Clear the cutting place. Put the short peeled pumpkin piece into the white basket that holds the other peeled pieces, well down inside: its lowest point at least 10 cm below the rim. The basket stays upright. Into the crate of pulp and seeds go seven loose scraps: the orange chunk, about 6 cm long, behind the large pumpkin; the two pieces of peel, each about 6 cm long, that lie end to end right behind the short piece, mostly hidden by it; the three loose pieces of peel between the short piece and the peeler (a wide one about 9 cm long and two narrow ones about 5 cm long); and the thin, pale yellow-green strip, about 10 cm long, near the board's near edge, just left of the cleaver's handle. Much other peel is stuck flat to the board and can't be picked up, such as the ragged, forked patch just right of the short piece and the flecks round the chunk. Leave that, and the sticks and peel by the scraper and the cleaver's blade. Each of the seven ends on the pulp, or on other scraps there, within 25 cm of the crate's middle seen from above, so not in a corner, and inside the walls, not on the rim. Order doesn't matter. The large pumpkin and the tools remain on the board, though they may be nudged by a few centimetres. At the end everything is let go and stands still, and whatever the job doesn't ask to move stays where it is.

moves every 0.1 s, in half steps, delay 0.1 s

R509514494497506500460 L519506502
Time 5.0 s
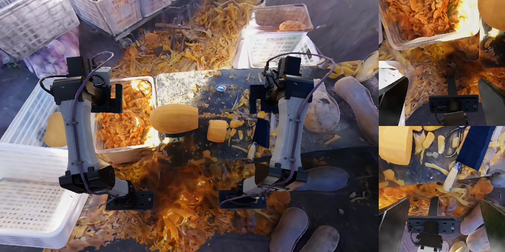C561 R567665357500589546600499503087 L421663357502587550600500497087

R517530490497514500460 L538512503503502502500
R524542485496520502469 L560518503505502504500
R529536482500524500492 L569514505509500504500
R530526483506526499495 L571506506516496505500
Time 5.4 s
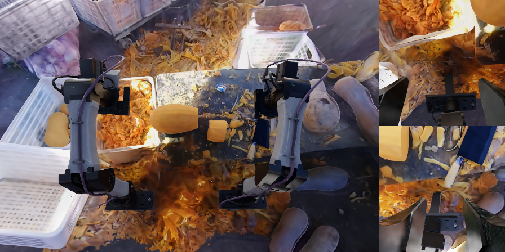C561 R569674355500592539600501497041 L430669356504589546600500491087

R532526484507528498500 L568504509516492505500
R532530484505528496500 L566506512518492503500
R534532485505528496500 L566508515518490503500
R534532485505528496500 L566510515518490503500
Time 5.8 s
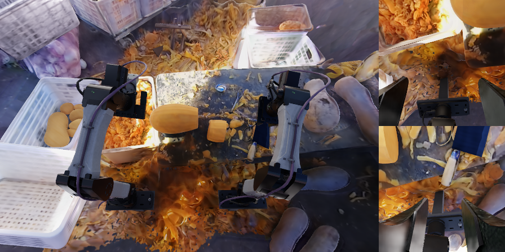C561 R574682352504593536599501485041 L443672356503587549599504488087

R535532487505530496500 L566508515518490503500
R535532487505530496500 L566506515518490503500
R535532487502530497500 L565508517518490503500
R532532487502528497500 L567512518516490502500
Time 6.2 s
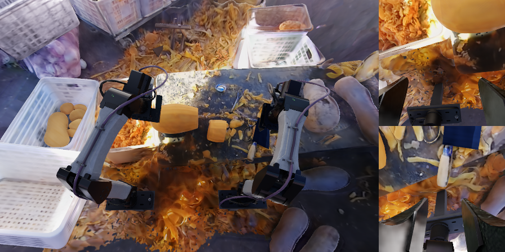C561 R578690349509594533596501472041 L456675356501585553599507487087

R532528487502526497500 L570518520513490502500
R522514491505520496500 L572522522512490504500
R515498496506512495500 L572524522512490504500
R507486500508508493500 L571524519512490504500
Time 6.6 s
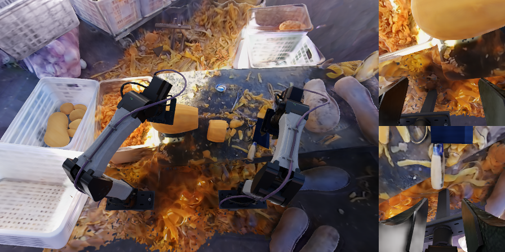C561 R582695347511595530593501463041 L468679357500583556599509486087

R506486499506506495500 L571522519512492504500
R505486496506506495500 L573522520512492504500
R504488495505504496500 L574520521513492502500
R502490497505504496500 L576514522516492502500
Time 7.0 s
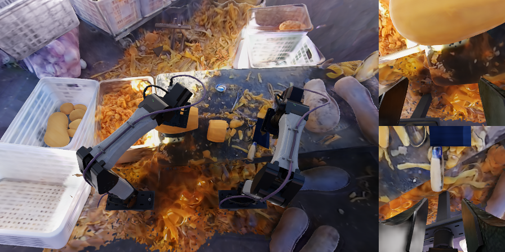C561 R582694347513594532592500462041 L480685358497582557598514485087

R502494497 L579504522517494500500
L580500523518494499500
L580502523517494498500
L579506522516494499500
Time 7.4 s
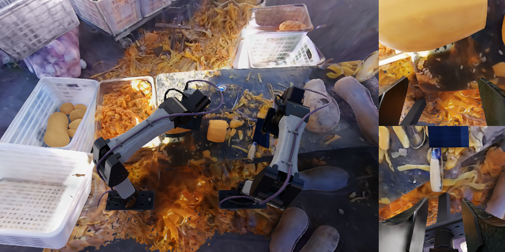C561 R582693347514593533592500461041 L492689359496580560597516484087

L580508520516496499500
L581508519516496502500
L581508519516496502500
L581508519514496501500
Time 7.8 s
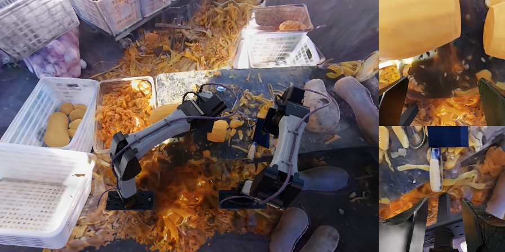C561 R582693347514593533592500460041 L506693360496578563597518484087

L575512517513496502500
L571516516512496504500
L569520515512496504500
L565526514510496507500
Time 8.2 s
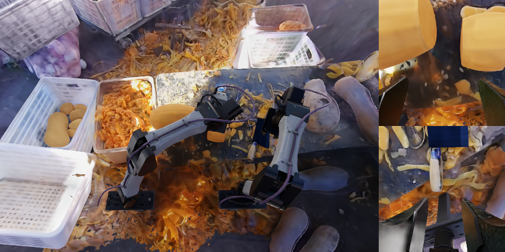C561 R582693347514593533592500460041 L519697362497575566597518483087

L556530515508496509500
L534522511508496509500
L520524510506496509500
L517520510506496509500
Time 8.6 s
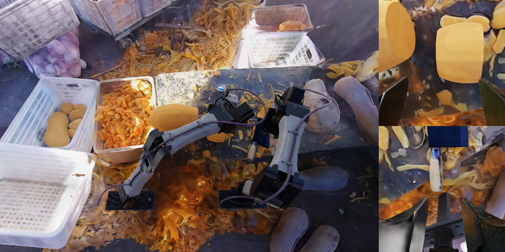C561 R582693347514593533592500460041 L528702364497573568597520483087

L522520514505496506500
L517522510504496508500
L510522507503496510500
L505518506504496508500
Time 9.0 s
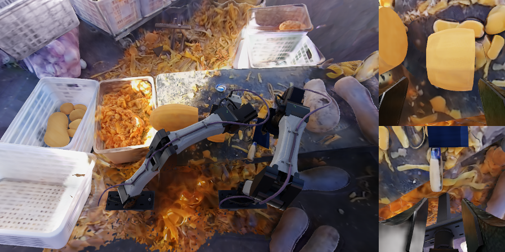C561 R582693347514593533592500460041 L533705367497573568597520484087

L504516505504496508500
L502516504504498508500
L505516506502498507500
L505516506502498507500
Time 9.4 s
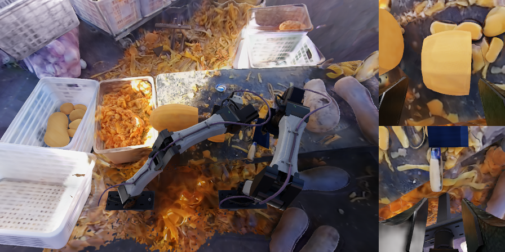C561 R582693347514593533592500460041 L534707368496573568597520484087

L505514506504498505500
L499510504502498507500
L498508503502498507500
L498506503502498507500
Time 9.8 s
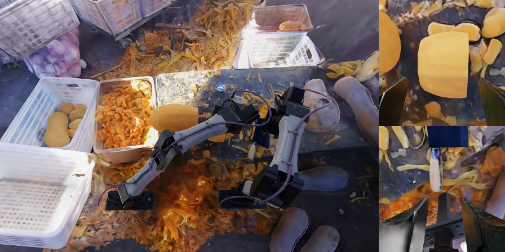C561 R582693347514593533592500460041 L535708368496573569597520484087

L496506502502498507500
L494506501502498507500
L493506500502498507500
L493506500502498507500
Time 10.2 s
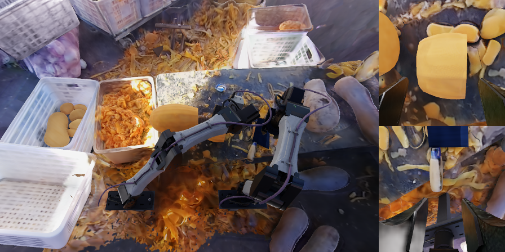C561 R582693347514593533592500460041 L535708369496572569597520485087

L496504499502498507500
hold
hold
L497498498
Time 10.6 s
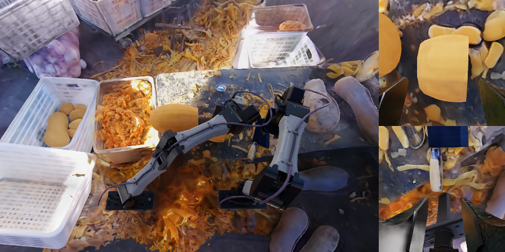C561 R582693347514593533592500460041 L535709369494571570596523485087

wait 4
L500504500
L502510501
L502512501
L500520500
L500524500
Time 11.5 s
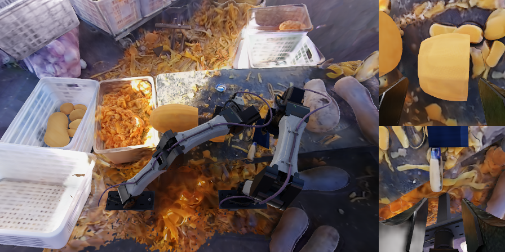C561 R582693347514593533592500460041 L535709369493571570596524486087

L502524501
L506518505
L507516508503500492500
L507512508503500492500
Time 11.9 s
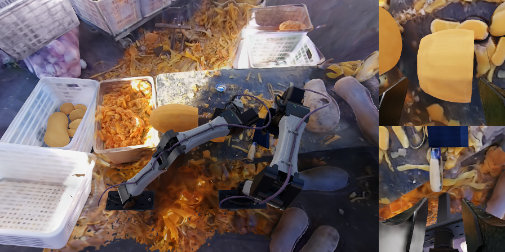C561 R582693347514593533592500460041 L534714368491572569595526485087

L501506508503500492500
L502492511506500489500
L499488512506500489500
L496476512506500489500
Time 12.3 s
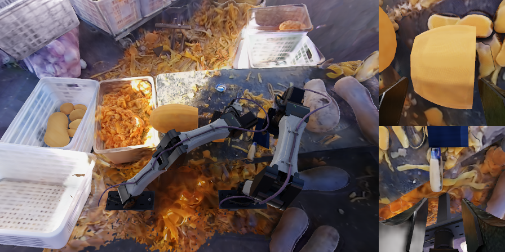C561 R582693347514593533592500460041 L532721367488573567594529485087

L496462515506500485500
L498456513506502485500
L495460514506502485500
L495468516506502485500
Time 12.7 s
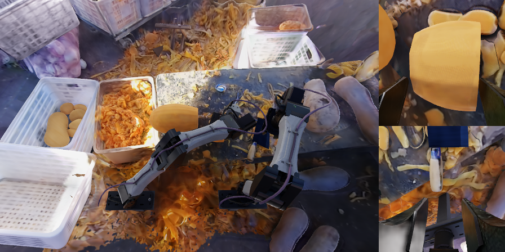C561 R582693347514593533592500460041 L532721367489573568595528485087

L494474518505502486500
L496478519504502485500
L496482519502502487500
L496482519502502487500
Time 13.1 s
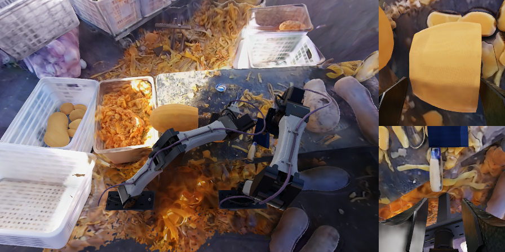C561 R582693347514593533592500460041 L531722367492572569596525486087

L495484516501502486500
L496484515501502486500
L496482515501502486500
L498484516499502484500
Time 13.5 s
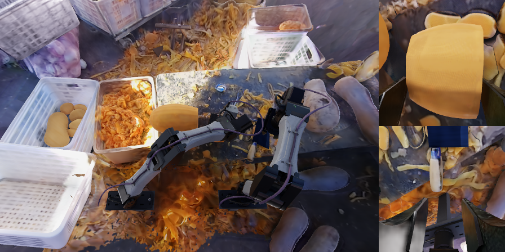C561 R582693347514593533592500460041 L531724368493572569596523486087

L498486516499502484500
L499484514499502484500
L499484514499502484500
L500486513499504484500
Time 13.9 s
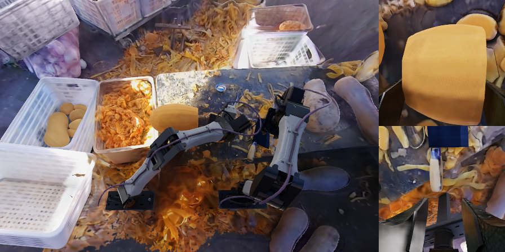C561 R582693347514593533592500460041 L531726369495572569597520486087

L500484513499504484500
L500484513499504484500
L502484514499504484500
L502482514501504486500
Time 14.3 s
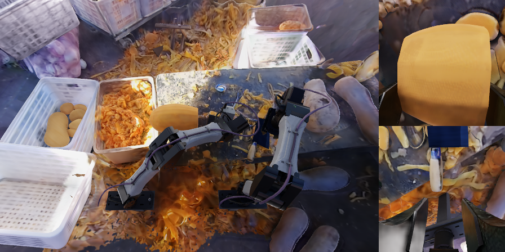C561 R582693347514593533592500460041 L531729369496573568597518486087

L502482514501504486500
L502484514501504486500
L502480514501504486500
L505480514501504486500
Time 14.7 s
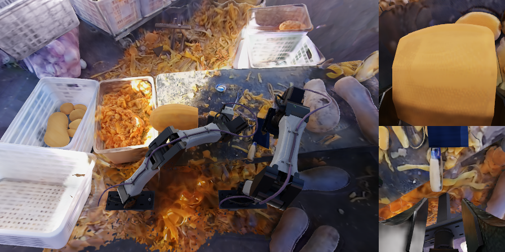C561 R582693347514593533592500460041 L531732369497573568598516486087

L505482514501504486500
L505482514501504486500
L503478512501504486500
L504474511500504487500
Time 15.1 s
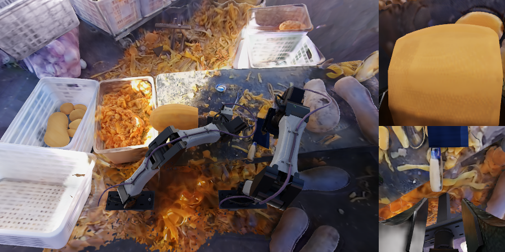C561 R582693347514593533592500460041 L531733370498573568598515487087

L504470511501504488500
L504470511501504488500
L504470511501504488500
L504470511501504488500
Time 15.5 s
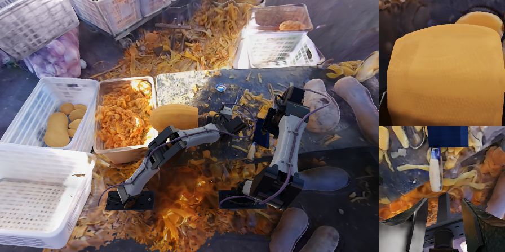C561 R582693347514593533592500460041 L531733370500574567598513486087

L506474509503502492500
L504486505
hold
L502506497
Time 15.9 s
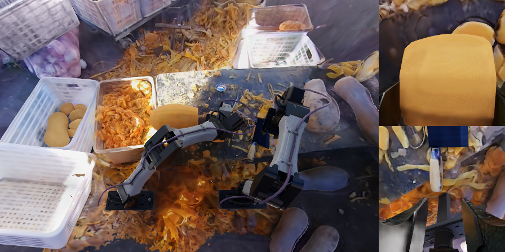C561 R582693347514593533592500460041 L531729372503573568599509486087

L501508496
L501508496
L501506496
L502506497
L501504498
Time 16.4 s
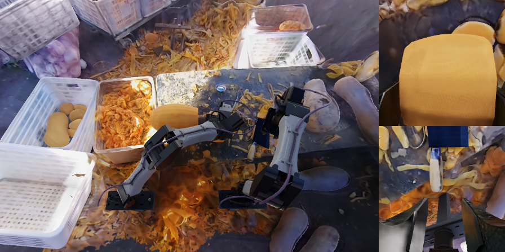C561 R582693347514593533592500460041 L531729372503573568599509485087

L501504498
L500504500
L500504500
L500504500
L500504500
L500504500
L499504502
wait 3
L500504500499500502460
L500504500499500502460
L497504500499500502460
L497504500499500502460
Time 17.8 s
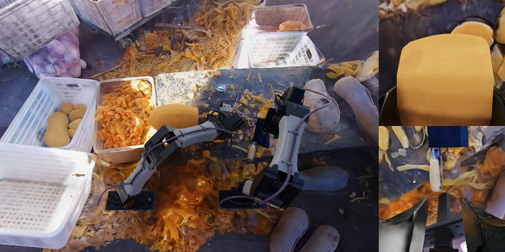C561 R582693347514593533592500460041 L531729372504573568599509485082

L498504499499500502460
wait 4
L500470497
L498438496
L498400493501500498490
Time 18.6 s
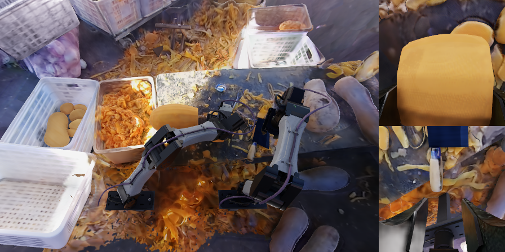C561 R582693347514593533592500460041 L531729371502574567598511485082

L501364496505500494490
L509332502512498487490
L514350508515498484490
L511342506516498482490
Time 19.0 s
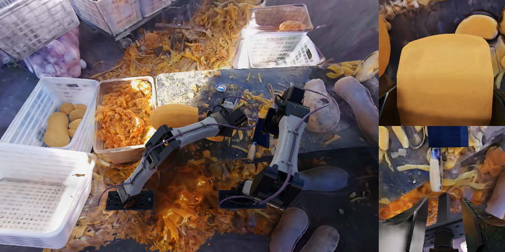C561 R582693347514593533592500460041 L530719370500576565598514484082

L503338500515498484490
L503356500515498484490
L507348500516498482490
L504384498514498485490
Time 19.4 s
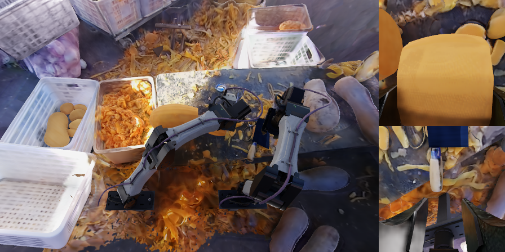C561 R582693347514593533592500460041 L530707370501576565598513484082

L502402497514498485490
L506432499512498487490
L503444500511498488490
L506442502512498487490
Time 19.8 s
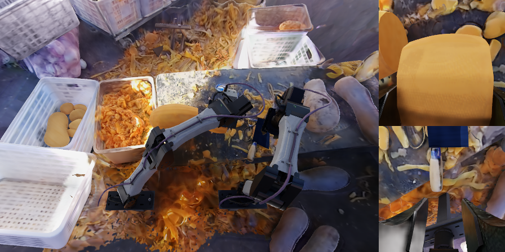C561 R582693347514593533592500460041 L530702369501576565598513484082

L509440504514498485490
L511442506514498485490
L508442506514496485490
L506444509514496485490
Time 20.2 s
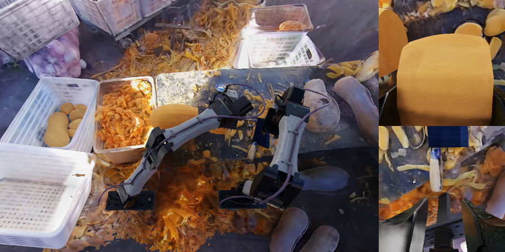C561 R582693347514593533592500460041 L531702369501576565598512484082

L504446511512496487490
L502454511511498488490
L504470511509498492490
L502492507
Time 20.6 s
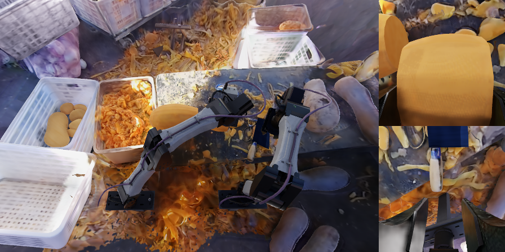C561 R582693347514593533592500460041 L531693370505572570599507486082

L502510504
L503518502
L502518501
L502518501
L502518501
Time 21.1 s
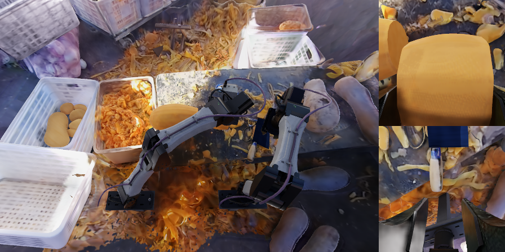C561 R582693347514593533592500460041 L531692370505571571599506486082

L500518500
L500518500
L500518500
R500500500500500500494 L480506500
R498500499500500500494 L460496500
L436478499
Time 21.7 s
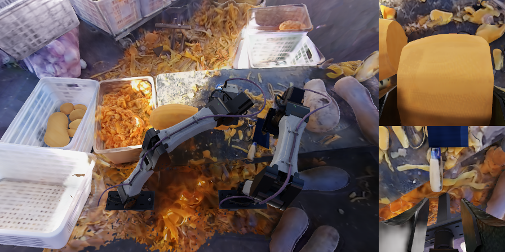C561 R582693347514593533592500460036 L530696370504572570599508486082

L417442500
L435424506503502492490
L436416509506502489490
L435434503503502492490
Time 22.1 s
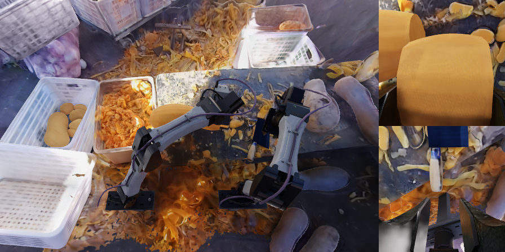C561 R582693347514593533592500460035 L520690371502571570599508489082

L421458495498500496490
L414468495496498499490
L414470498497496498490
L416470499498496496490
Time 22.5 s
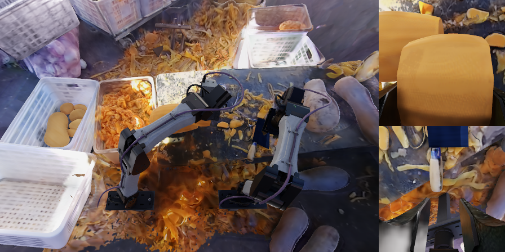C561 R582693347514593533592500460035 L506687371498572570599509493082

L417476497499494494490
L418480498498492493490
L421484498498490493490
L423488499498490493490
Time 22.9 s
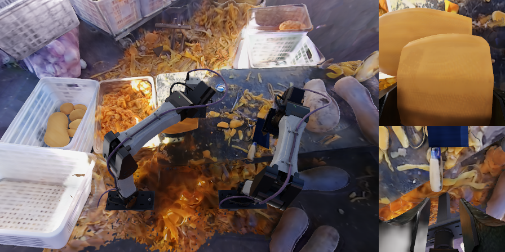C561 R582693347514593533592500460035 L492685372493572569600508501082

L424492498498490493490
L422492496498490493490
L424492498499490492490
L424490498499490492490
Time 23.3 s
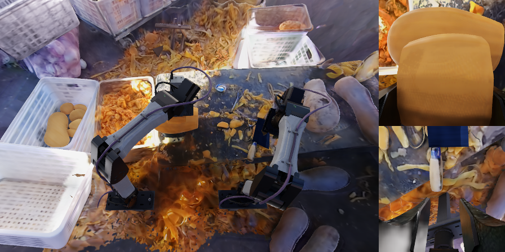C561 R582693347514593533592500460035 L478685373487573567599507511082

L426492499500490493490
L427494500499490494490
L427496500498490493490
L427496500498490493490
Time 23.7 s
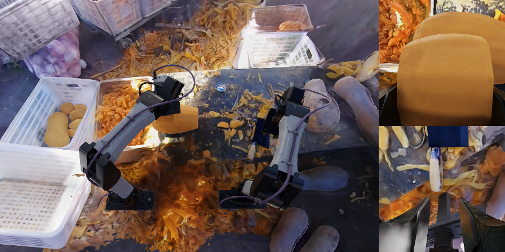C561 R582693347514593533592500460035 L464685373481573565597506522082

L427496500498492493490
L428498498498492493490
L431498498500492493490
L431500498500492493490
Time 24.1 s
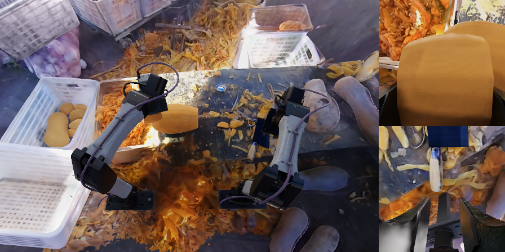C561 R582693347514593533592500460035 L450686374474574562594506533082

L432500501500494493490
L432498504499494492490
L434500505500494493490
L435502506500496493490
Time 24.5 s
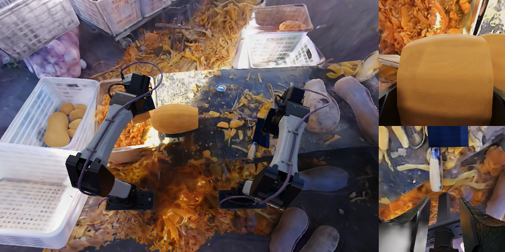C561 R582693347514593533592500460035 L436686374468575559590505543082

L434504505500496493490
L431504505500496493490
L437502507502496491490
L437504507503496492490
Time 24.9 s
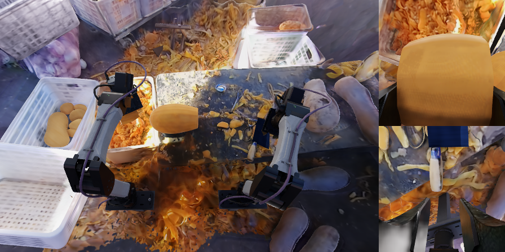C561 R582693347514593533592500460035 L422688374463576554586505551082

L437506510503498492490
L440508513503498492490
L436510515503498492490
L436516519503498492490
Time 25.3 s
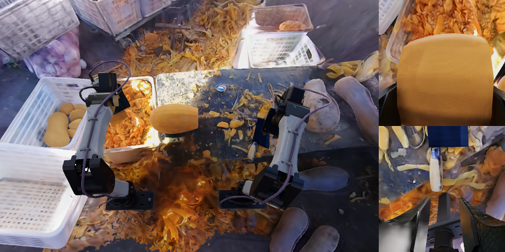C561 R582693347514593533592500460035 L409688373459576551580504559082

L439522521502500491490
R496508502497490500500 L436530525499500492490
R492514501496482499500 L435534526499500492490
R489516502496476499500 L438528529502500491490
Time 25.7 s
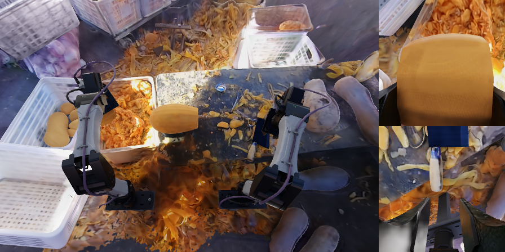C561 R582694346514594532592500461035 L396691372455577546575504566082

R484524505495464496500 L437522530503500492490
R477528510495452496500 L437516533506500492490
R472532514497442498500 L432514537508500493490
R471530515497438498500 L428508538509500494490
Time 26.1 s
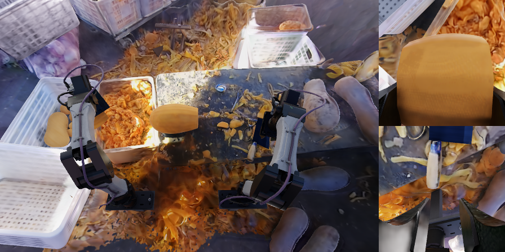C561 R580699345510595529597497477035 L384697371453579539570505572082

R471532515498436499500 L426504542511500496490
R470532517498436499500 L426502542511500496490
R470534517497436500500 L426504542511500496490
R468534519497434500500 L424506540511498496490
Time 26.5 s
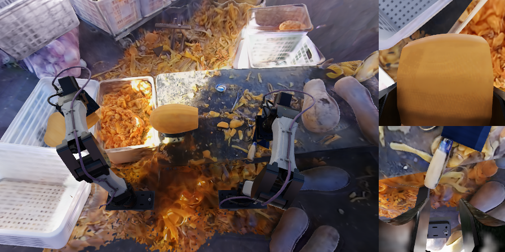C561 R576704346503596528600495505035 L371701372451580535564505577082

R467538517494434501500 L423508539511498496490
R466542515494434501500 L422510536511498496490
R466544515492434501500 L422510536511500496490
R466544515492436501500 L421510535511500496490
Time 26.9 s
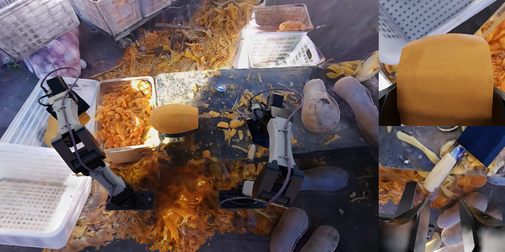C561 R572708346497597525594494533035 L359704373449580531557505582082

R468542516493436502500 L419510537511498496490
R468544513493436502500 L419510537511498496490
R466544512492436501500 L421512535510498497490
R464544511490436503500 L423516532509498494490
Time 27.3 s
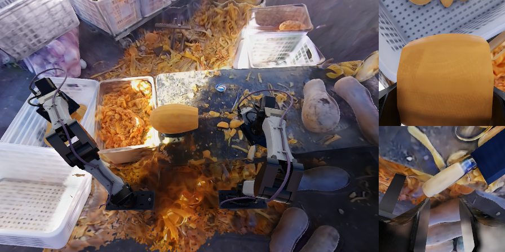C561 R569714347492598520581495558035 L345707375447580527551505586082

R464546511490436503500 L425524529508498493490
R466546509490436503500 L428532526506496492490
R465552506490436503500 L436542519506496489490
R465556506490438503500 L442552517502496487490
